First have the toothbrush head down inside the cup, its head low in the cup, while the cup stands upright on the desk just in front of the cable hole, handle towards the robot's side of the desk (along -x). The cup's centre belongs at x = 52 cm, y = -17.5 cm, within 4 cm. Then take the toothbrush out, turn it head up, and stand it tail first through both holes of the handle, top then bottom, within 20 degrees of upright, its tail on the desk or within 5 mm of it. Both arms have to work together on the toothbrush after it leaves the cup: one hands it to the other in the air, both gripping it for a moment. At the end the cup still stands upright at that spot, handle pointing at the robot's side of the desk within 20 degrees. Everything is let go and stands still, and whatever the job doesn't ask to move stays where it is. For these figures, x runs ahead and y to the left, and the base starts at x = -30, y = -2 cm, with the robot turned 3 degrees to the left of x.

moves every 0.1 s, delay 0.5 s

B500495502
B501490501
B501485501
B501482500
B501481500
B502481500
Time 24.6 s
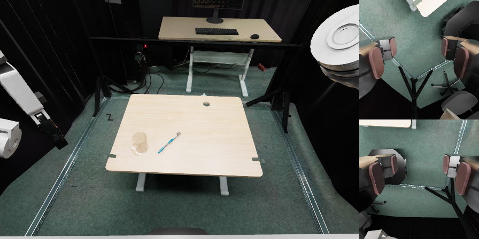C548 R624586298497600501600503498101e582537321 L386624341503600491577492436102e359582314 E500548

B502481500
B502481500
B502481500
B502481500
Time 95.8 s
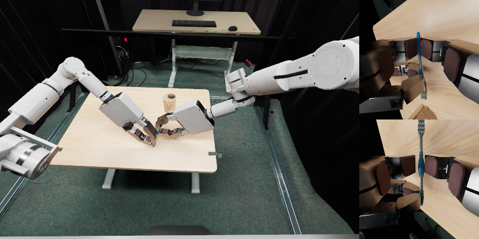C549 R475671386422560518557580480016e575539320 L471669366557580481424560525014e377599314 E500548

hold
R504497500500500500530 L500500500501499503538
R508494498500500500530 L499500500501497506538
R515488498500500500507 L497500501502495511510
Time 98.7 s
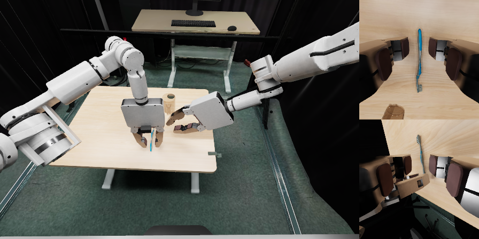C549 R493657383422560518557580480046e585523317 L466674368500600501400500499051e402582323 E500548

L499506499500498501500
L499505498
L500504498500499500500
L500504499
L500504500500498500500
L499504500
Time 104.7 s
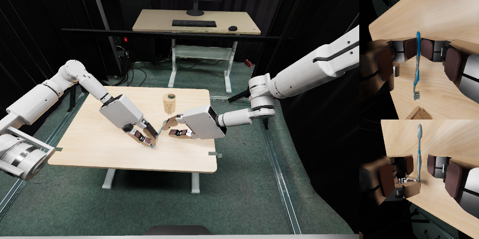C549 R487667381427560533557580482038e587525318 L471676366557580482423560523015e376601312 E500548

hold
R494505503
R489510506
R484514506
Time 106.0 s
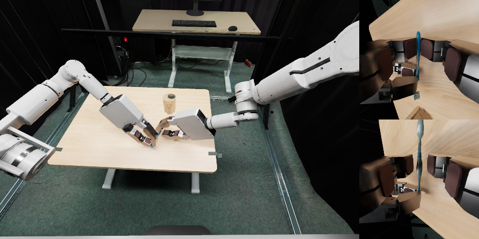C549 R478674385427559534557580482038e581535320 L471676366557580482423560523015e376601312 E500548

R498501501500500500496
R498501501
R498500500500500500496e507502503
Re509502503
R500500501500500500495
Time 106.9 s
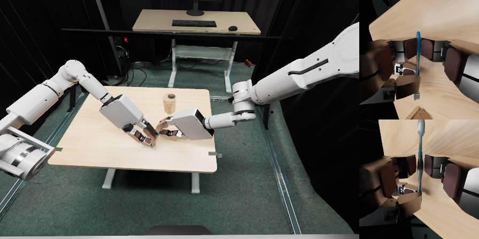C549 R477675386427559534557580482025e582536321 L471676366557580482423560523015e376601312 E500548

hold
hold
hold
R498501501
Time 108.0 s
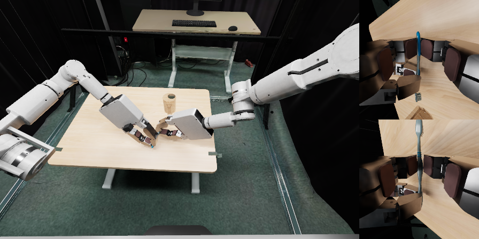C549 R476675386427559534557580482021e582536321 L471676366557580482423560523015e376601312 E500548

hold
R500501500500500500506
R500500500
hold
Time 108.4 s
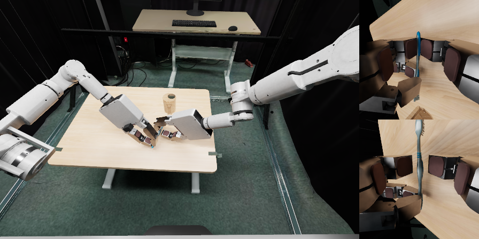C549 R475676386427560534557580482016e583537322 L471675366557580482423560523015e376601312 E500548

hold
hold
hold
hold
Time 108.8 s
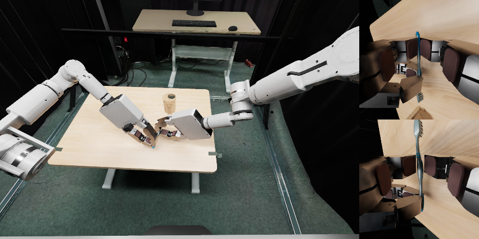C549 R476676386427560533557580482015e583538322 L471675366557580482423560523015e376601312 E500548

L499500500500500500515
L499499501500500500515
L497496501501500500516
L496494501500500500517
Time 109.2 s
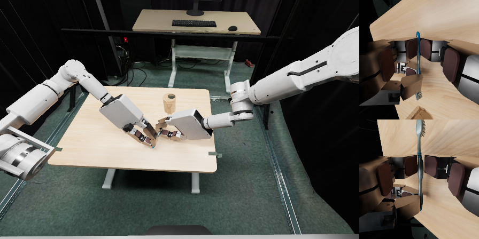C549 R476676386427560533557580482016e583538322 L471675366557580482423560523015e376601312 E500548

L493491503500500500513
L490487504500500500514
L481475506500500500527
L474464509500500500530
L463462509501500500532
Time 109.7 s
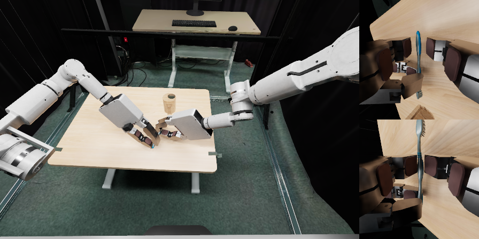C549 R476676386427560533557580482016e583538322 L471675366557580483423560523040e376601312 E500548

L454462506501500500524e471471500
L447468501500500500507e465474496
L442475497
L444478496
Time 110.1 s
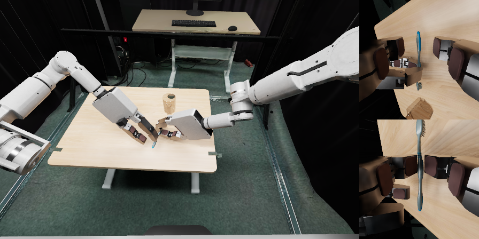C549 R476676386427560533557580482016e583538322 L465666368557580482423560523075e372596314 E500548

L445479495
L454483496
L463487497e478484491
L475491498e484488493
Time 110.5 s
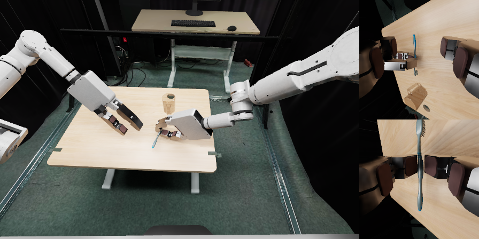C549 R476676386427560533557580482016e583538322 L444651369558580482424560524102e361585313 E500548

L482495499
L492497499
hold
hold
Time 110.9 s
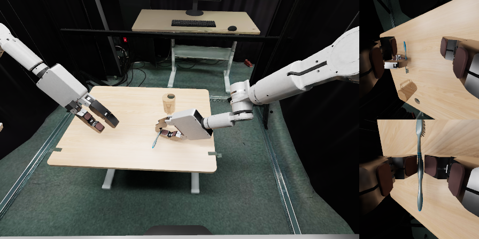C549 R476676386427560533557580482016e583538322 L423643366557580482424560524102e351579309 E500548

hold
hold
R501494499503501498500
R501486498506502496500
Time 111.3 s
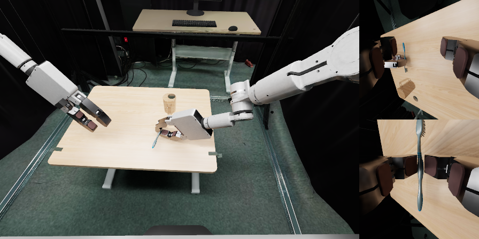C549 R476676386427560533557580482016e583538322 L417641365557580482424560524102e347576308 E500548

R502477498508503495500
R503471499511504494500
R504473501512504493500
R505478503512504492500
R505479506513504491500
R505481508514504490500e458484469
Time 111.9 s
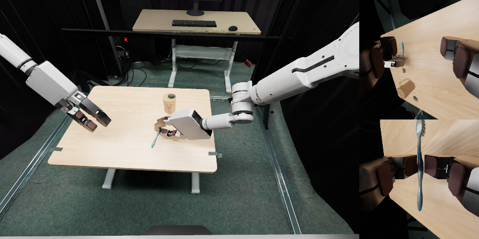C549 R476672386430560539560579486016e582533320 L417641365557580482424560524102e347576308 E500548

R504483509514504491500e466492474
R504483509513504492500
R504484508513503491500
R505484509513505492500e504509509
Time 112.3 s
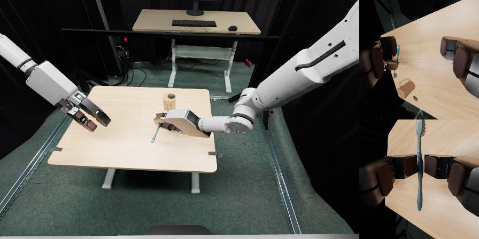C549 R478661388440558554568574496016e570520310 L417641365557580482424560524102e347576308 E500548

R505485509513505492500e506515514
R505487507512505493500
R504486508512505493500
R504486508512504492500e504529518
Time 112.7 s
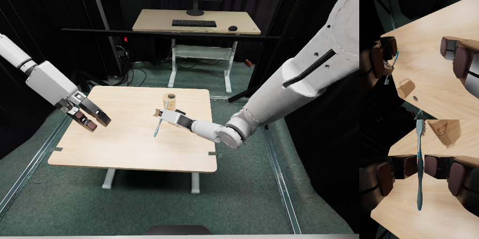C549 R480652393451552570578563507016e557517301 L417641365557580482424560524102e347576308 E500548

R504487508512504492500e506535519
R505487509513505492500
R505487508513505492500
R504487508513504492500e503544513
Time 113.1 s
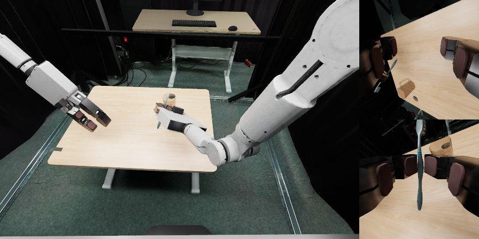C549 R483644398463541583586550514016e557523305 L417641365557580482424560524102e347576308 E500548

R504488509512504493500e505546512
R505490511512505493500
R504493512512504492500
R502496512511503493500e502546502
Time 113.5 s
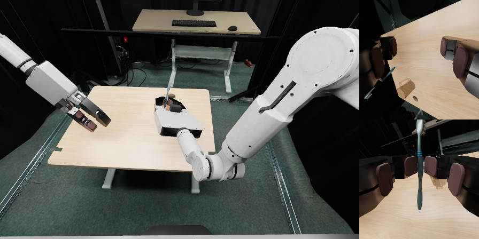C549 R485636402473526593592534517016e557537311 L417641365557580482424560524102e347576308 E500548

R503500516511504494500e504549500
R503505518510504494500
R501508518509503494500
R500508520509503494500e501550489
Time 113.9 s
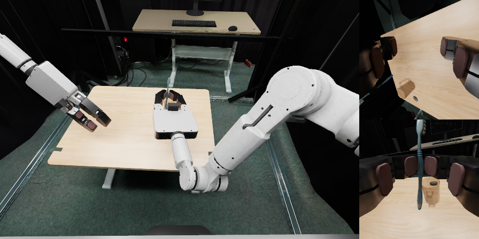C549 R487629407482510598597519516016e557555314 L417641365557580482424560524102e347576308 E500548

R501508515507503496500e503543490
R503508510505503498500
R501504505502501498500
R500502500
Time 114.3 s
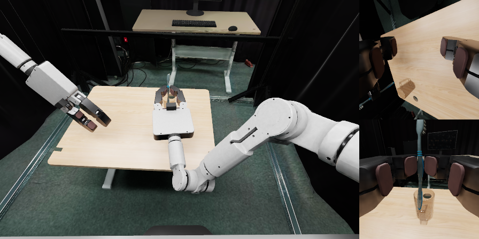C549 R488628415487494599599507513016e557574313 L417641365557580482424560524102e347576308 E500548

hold
hold
hold
R500504501502500500500
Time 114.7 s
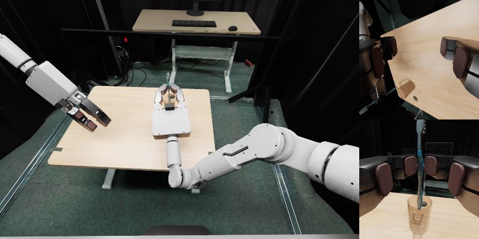C549 R488631421490486598599500510016e557589309 L417641365557580482424560524102e347576308 E500548

R500509500503500500500
R500511499503500500500
R499511499502500501500
R500507500
R500502500
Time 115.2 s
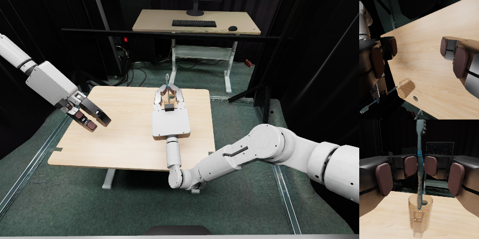C549 R487631421489485598599499511016e557590309 L417641365557580482424560524102e347576308 E500548

R500501499
hold
hold
R499500499
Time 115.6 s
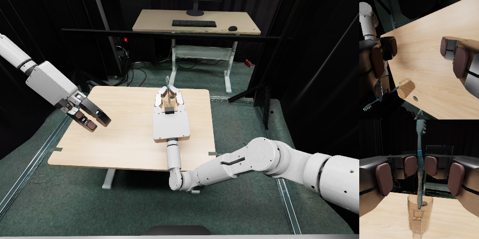C549 R487635421490481598599499511015e557598305 L417640365557580482424560524102e347576308 E500548

R499501497
R499502497
R499501498
R500503499
R500504500e505511497
R500505500e505513497
